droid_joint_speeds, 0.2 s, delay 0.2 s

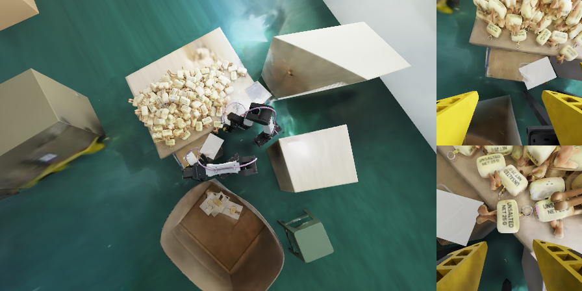R joints 30 111 20 37 -7 -9, 263 -10 68, 45 39 -80, 65 -76 0, 68. L joints 58 67 46 -54 23 55, 173 334 252, 46 -1 -89, -1 -100 1, 94. Camera 56 230 1439, 8 -7 -99, -64 -77 0

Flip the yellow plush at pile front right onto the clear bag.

[0.04, 0.46, 0.19, 0.29, 0.01, 0.00, 0.28, 0.00, 0.00, 0.00, 0.00, 0.00, 0.00, 0.00]
